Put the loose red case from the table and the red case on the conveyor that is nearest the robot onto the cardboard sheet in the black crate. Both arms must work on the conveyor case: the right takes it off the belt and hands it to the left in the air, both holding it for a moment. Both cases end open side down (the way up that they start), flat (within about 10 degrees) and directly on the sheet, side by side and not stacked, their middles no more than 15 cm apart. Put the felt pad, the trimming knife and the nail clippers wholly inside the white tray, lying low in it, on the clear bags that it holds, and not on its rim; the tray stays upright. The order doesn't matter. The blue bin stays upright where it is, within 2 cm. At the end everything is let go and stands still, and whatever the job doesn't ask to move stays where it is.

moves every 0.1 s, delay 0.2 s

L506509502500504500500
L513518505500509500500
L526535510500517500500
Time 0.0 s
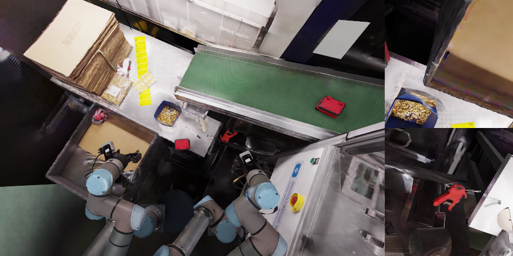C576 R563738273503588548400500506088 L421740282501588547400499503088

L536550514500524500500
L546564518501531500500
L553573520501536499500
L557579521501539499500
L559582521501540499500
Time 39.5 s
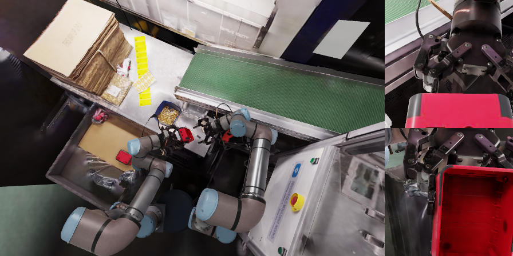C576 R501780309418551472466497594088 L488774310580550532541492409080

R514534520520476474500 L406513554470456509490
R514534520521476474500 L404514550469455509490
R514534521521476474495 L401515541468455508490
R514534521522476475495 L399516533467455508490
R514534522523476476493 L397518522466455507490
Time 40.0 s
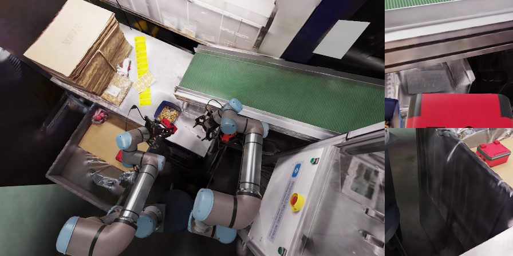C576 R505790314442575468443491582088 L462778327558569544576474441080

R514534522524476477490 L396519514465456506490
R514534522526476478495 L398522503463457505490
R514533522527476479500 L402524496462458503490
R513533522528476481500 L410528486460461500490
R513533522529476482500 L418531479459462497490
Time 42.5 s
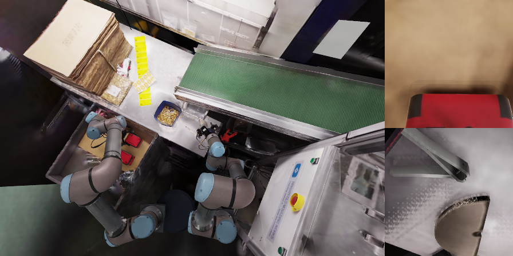C576 R520832341481571568403499474073 L394840312567566466546500589080

L500503499500500500508
L500502499
L500501499
hold
hold
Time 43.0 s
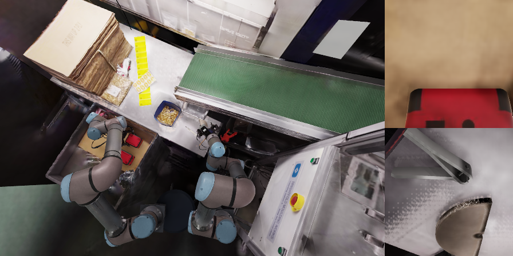C576 R520832341481571568404500474073 L394841312567567466545500589087

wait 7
R499507502501501500500 L500489500
R497515503 L500478500
R497524504501502500500 L500461500
R497532503 L501447501
R498530502 L503429499
R499527501 L506416498
R500517499500501500488 L508408497
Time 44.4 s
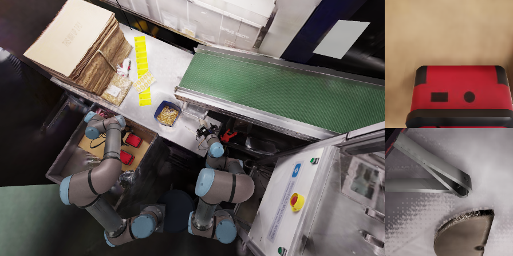C576 R520837341482570569403500475073 L395834312567566466545500589087

R500509497500500500488 L510405496
R500504497500500500477 L509417497
R500501497500500500477 L508429497
R500501498500500500460 L506451498
R500500499500500500460 L504468499
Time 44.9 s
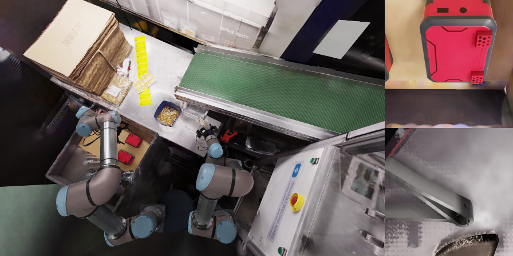C576 R520842341483570569403500476065 L396809311567566466545500589087

R500500499500500500460 L502482500
R500500500500500500460 L501490500
R501500500500500500460 L501494501
R501500500500500500460 L501496501
R501500500500500500460 L501497501
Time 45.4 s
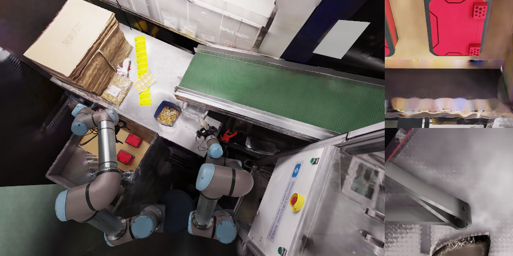C576 R520842341483570569403500476046 L397800310567566466545500589087

hold
hold
hold
hold
hold
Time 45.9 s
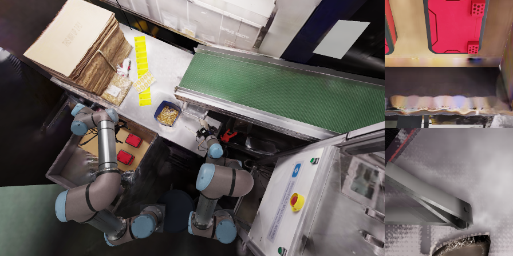C576 R520842341483570569403500476046 L398799310567567466545500589087

R496497494
R493495488
R489485482
R486475478
R481458485502506500490
R477444492504511500490
R470450514509523499490
R465459533514534499490
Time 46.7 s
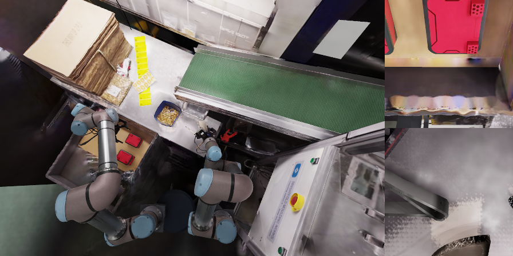C576 R517836336484570569403500477046 L398799310567567466545500589087

R461470550518542499490
R458478559520548499490
R465486568520546499490
R472490575519543499490
R488496576514532499490
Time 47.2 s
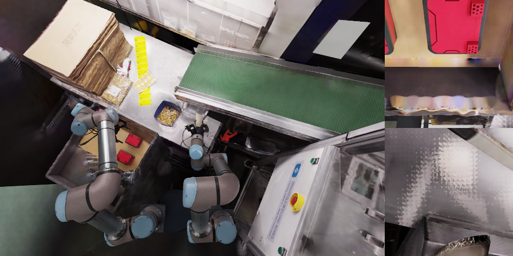C576 R508825347511561579401503511046 L398799310567567466545500589087

R503501575510521499490
R512509568506512500490
R518515561503506500490
R517519545502503500490
R514522532
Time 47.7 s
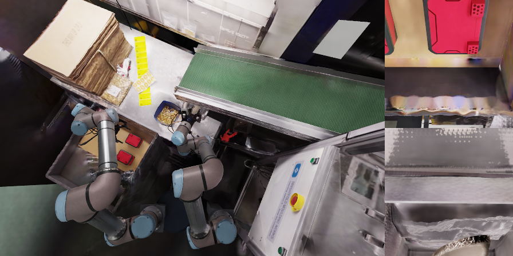C576 R505824369536549579409500542046 L398799310567567466545500589087

R508518519500501500518
R505513510500500500518
R502508505500500500518
R501505502500500500518
R500503501500500500518
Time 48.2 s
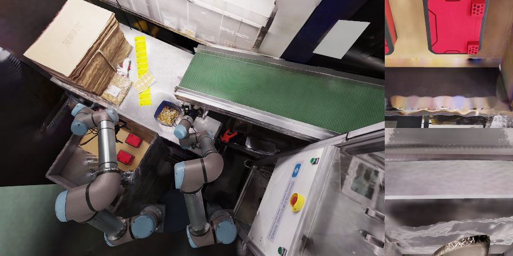C576 R509829378538548579410500543046 L398799310567567466545500589087

R500503501500500500505
R500502501
hold
hold
hold
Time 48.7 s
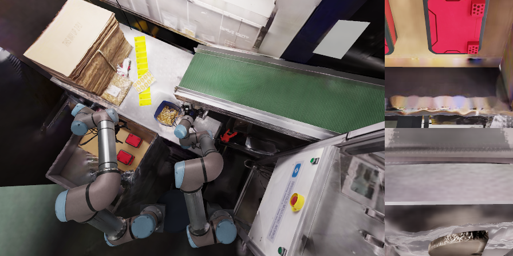C576 R509830379538548579410500543064 L398799310567567466545500589087

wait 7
R496492492
R492483484
R486471467499497500500
R480462452499494500500
R485464441496481501493
R491468433493468501493
R497476430491456501488
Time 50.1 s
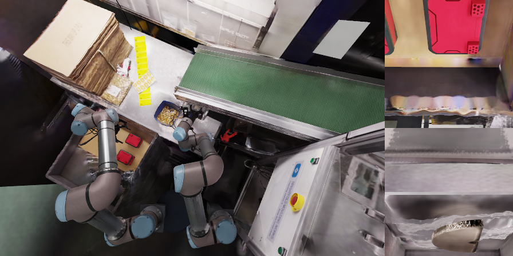C576 R506824372536549579409500541065 L398799310567567466545500589087

R503482428490449501488
R504489427489445500487
R505495426489443499490
R506503425490442498488
R507510425490442498490
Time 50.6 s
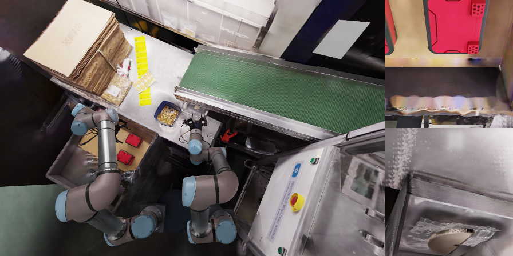C576 R506818352500558582400502499054 L398799310567567466545500589087

R507515427491444497488
R507518429491446497490
R506517440493455498491
R505515451494462498493
R503509466496475499495
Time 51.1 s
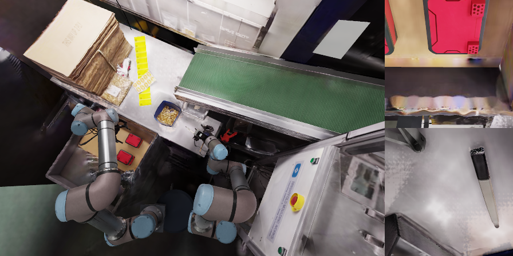C576 R508822331459568561418502443042 L398799310567567466545500589087

R502505479498484500500
R501502488499492500500
R500501494500496500500
R500500497
hold
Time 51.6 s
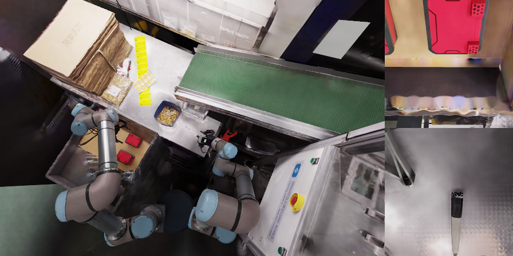C576 R509825321446571545436500423036 L398799310567567466545500589087

hold
hold
hold
hold
R500513501
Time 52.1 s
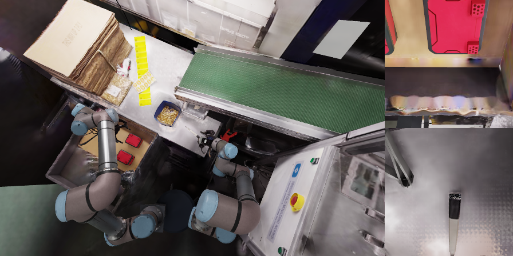C576 R509825320445571545437500423036 L398799310567567466545500589087

R500525502
R500540502
R500551501
R500548500
R500542500
R500530499
R500519499
